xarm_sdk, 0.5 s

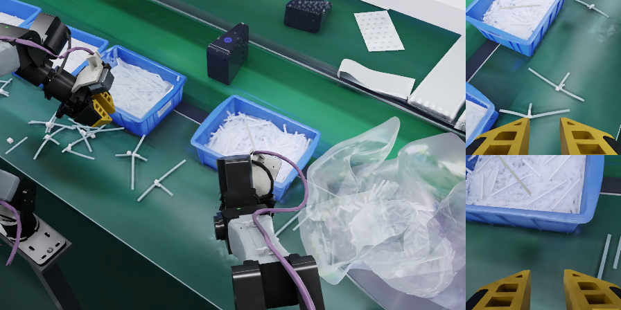R 302 -65 103, 68 29 -68, 27 -95 -14, 22. L 242 260 183, 38 -63 -68, -85 -52 0, 20. Camera -191 -387 932, 51 39 -77, 60 -80 0
right.set_servo_cartesian([301.6, -64.9, 103.1, -168.5, -46.5, 7.5])
right.set_gripper_position(201)
left.set_servo_cartesian([241.8, 260.4, 183.2, 179.7, -47.5, -58.3])
left.set_gripper_position(180)

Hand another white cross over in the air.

right.set_servo_cartesian([271.8, -110.9, 60.3, -169.7, -45.0, -14.0])
right.set_gripper_position(209)
left.set_servo_cartesian([241.8, 260.4, 183.1, 179.7, -47.4, -58.2])
left.set_gripper_position(182)
